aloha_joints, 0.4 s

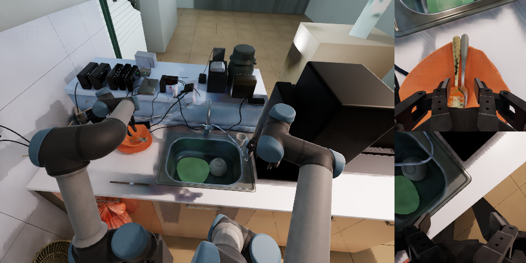R joints -204 -117 115 -89 -91 17, 329 -253 305, 0 -2 -100, -66 -75 1, 85. L joints -166 -58 80 -97 -110 126, 593 454 127, -15 -39 -91, -94 33 1, 36. Camera -122 6 973, 67 3 -74, 8 -100 2
[-2.892, -1.012, 1.395, -1.696, -1.917, 2.203, 0.42, -3.556, -2.039, 2.015, -1.556, -1.585, 0.301, 1.00]

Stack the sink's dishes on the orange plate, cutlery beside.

[-2.878, -0.972, 1.353, -1.681, -1.936, 2.234, 0.42, -3.556, -2.039, 2.015, -1.556, -1.585, 0.301, 1.00]
